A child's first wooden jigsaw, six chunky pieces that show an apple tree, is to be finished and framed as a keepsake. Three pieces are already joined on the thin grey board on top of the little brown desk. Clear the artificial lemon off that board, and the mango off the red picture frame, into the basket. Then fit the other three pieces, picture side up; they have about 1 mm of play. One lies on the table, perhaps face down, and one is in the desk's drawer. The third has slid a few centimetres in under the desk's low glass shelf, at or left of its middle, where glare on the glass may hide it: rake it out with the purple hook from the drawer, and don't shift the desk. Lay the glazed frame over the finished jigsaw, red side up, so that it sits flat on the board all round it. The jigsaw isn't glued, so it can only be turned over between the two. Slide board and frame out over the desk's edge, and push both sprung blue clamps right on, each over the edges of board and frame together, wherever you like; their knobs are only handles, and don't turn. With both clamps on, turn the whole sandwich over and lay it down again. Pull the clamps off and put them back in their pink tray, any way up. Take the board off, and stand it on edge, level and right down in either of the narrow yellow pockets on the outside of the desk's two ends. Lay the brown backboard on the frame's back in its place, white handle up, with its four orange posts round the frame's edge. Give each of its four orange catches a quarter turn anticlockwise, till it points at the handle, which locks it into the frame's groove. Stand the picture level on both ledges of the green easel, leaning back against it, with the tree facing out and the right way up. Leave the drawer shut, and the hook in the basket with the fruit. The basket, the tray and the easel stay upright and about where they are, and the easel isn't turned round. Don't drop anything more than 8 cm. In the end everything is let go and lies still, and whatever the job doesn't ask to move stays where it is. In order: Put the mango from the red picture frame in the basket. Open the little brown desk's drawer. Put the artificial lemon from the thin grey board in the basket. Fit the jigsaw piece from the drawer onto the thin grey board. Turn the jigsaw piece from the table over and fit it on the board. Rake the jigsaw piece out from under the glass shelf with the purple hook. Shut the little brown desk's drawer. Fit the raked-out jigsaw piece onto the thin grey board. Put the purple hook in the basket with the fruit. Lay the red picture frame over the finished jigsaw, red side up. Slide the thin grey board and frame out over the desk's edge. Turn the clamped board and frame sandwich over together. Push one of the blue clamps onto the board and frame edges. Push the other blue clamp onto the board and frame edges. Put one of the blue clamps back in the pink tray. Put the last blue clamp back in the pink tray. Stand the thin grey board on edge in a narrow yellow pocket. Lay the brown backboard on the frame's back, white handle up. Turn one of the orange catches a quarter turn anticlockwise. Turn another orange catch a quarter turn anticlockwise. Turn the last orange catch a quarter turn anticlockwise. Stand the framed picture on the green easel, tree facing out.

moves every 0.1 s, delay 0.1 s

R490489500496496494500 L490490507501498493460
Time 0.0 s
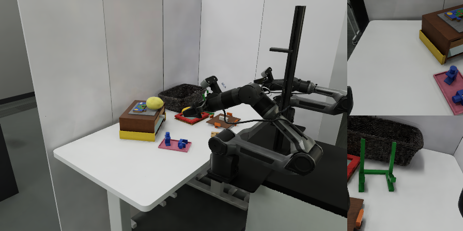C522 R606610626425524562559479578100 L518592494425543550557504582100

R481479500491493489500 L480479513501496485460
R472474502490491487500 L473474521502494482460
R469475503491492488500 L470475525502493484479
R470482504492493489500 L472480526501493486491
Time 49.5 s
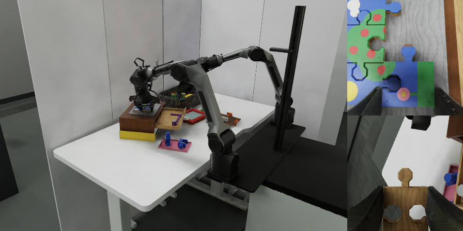C522 R506601563444545431498583556038 L472625575509585552598501481044

R487462504477509492490
R488461504477508492504
R489461504477508493500
R491461505476507493490
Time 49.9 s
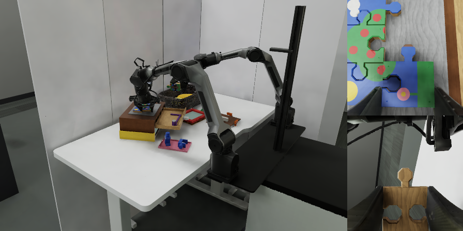C522 R500591564438534429511593534038 L472625575509585552598501481044

R492460505476506493490
R493459506476505493504
R494459507476504493500
R495459507476503493490
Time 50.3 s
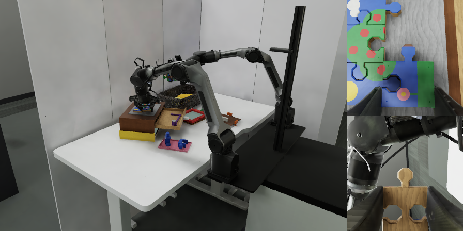C522 R496580566434521428521597509038 L472625575509585552598501481044

R496459507475503493490
R499470505483501495504
R502481502490499498500
R503490501496498500490
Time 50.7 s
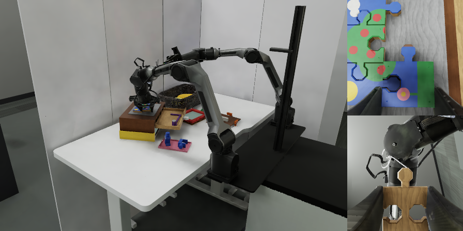C522 R494571568431510428528595486038 L472625575509585552598501481044

R504493500
R504493500499499501504
R504493500
R503493500499499501490
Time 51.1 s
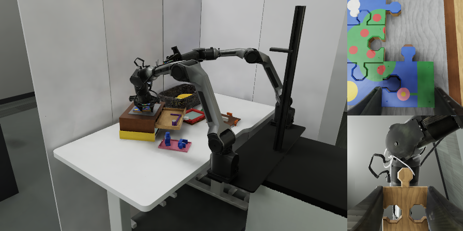C522 R494570568431509428529594484038 L472625575509585552598501481044

R503494500
R502495500500499501504
R502496500
R501496500500500501490
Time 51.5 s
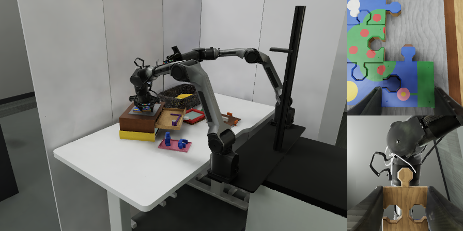C522 R494570568432508427529594484038 L472625575509585552598501481044

R501498500
R500498500500500500504
hold
R500500500500500500490
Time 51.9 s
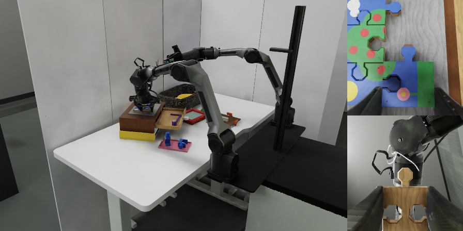C522 R494569568432508427528594484038 L472625575509585552598501481044

hold
R500502500501500500504
hold
R500501500500500500490 L500500500500500500514
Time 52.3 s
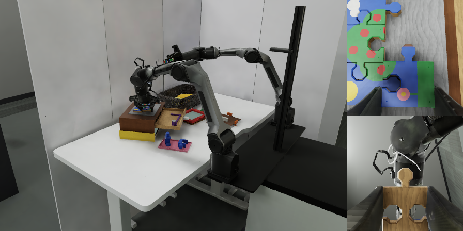C522 R494568568432508427528594484038 L472625575509585552598501481044

L500500500500500500511
R500501500501500500504 L500500500500500500507
hold
R500501500500500500490
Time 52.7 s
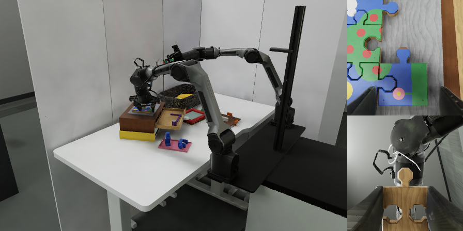C522 R494568568432508427528594484038 L472625575509585552598501481055

hold
R500501500500500500504 L499485497501497499500
L498469495501494498500
R500501500500500500490 L494461490503486496500
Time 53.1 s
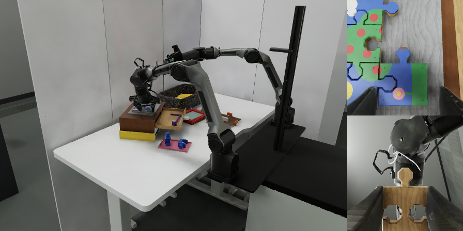C522 R494568568432508427528595484038 L472625575509585552598501481055

L491455487505480496500
R500501500500500500504 L489452486507477497500
L491455485508477496500
R500500500500500500490 L492457484508477495500
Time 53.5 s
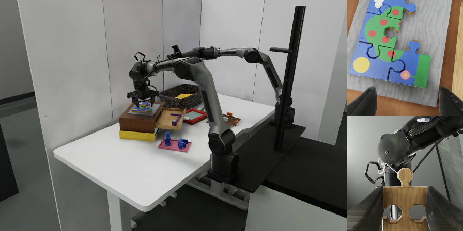C522 R495569568432508427528595484038 L470617571506584554600493499055

L492457485509476495500
R500499500500500500504 L493457485510476495500
L494457485510476496500
R500499500500500500490 L494457484511476496500
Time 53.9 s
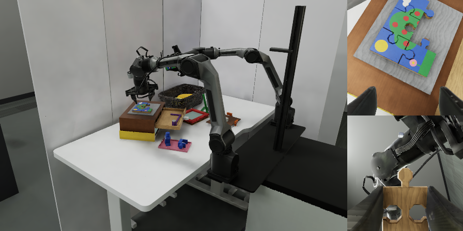C522 R495569568432508427528595484038 L468608563498581558595484526055

L494457484511476496500
R500500500500500500504 L495458484512476496500
L496458484512477496500
R500499500500500500490 L497459483512477496500
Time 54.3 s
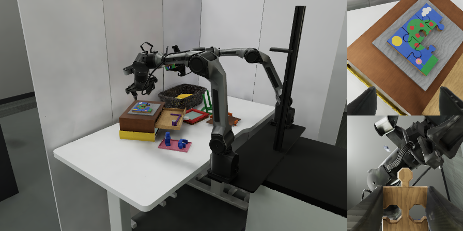C522 R495569568432508427528595484038 L467600557489578562584474548055

L497459482513477496500
R500499500500500500504 L498460482513477496500
L499461482513477496500
R500500500500500500490 L501462482514477496500
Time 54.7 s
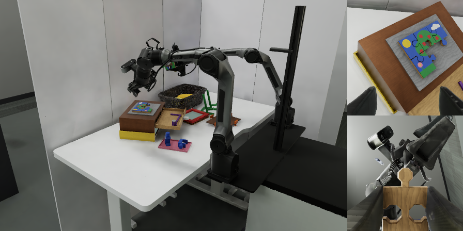C522 R495569568432508427528595484038 L466593551479574564567463564055

L502462482514478496500
R500500500500500500504 L504463484515479495500
L506463486516479495500
R500500500500500500490 L509464490517480495500
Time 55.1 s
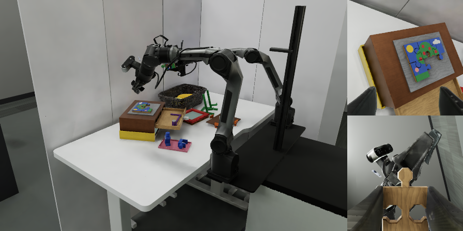C522 R495569568432508427528595484038 L467587545471570566549452573055

L511464493518481495500
R500499500500500500504 L515464498519483495500
L519465501520484494500
R500500500500500500490 L522465506521486494500
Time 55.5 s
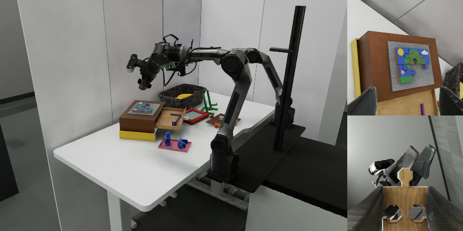C522 R495569568432508427528594484038 L472580542464563569525435572055

L525466510522487493500
R500500500500500500504 L529466515523490493500
L532467518524491493500
R500500500500500500490 L534468518524493492500
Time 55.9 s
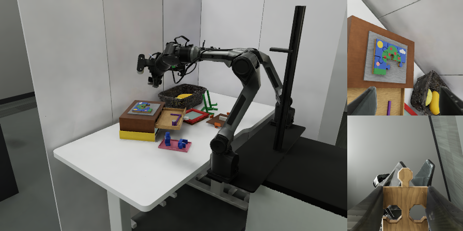C522 R495569568432508427528594484038 L479576544461555574509422562055

L534469517524494490500
R500500500500500500504 L534470514524495489500
L533472512523496489500
R500500500500500500490 L523475507517497493500
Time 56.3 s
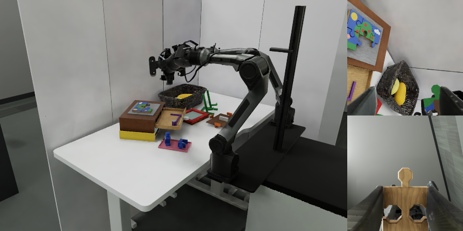C522 R495569568432508427528594484038 L489571550462544582493411545055

L520476504516497494500
R500500500500500500504 L519477503515497494500
L520478502515497494500
R500500500500500500490 L515479501512498496500
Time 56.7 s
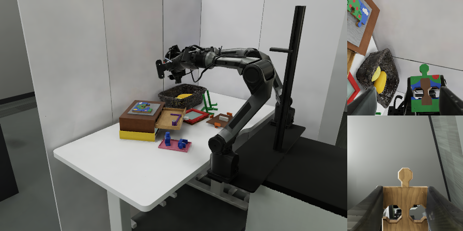C522 R495569568432508427528594484038 L497569553464535587480407530055

L509482503510498498500
R500500500500500500504 L506483506508498499500
L505484507508498499500
R500500500500500500490 L504485507508498499500
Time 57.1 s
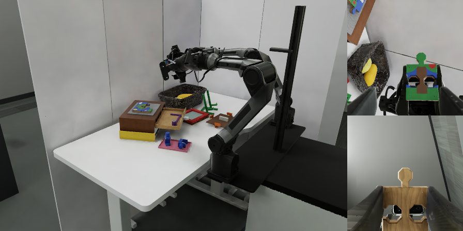C522 R495569568432508427528594484038 L501568554465532588474406523055

L502488507507499499500
R500500500500500500504 L502488508507499499500
L502488506506499500500
R500500500500500500490 L501487503504499501500
